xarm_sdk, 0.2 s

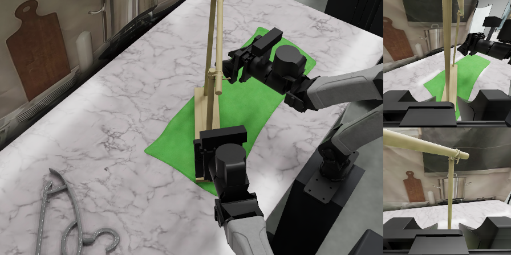R 372 -239 191, 100 -8 2, -8 -100 -6, 55. L 232 12 164, 71 -64 -31, -67 -74 -1, 55. Camera -77 499 1021, 37 -48 -80, -79 -61 0
right.set_servo_cartesian([372.5, -239.0, 190.9, -71.5, -86.4, -112.9])
right.set_gripper_position(627)
left.set_servo_cartesian([232.2, 12.5, 163.9, -178.6, -72.1, -43.4])
left.set_gripper_position(631)

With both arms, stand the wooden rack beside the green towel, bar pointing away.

right.set_servo_cartesian([372.1, -240.2, 179.0, -95.4, -86.3, -89.5])
left.set_servo_cartesian([232.0, 11.1, 165.4, -178.8, -72.5, -43.6])
left.set_gripper_position(630)
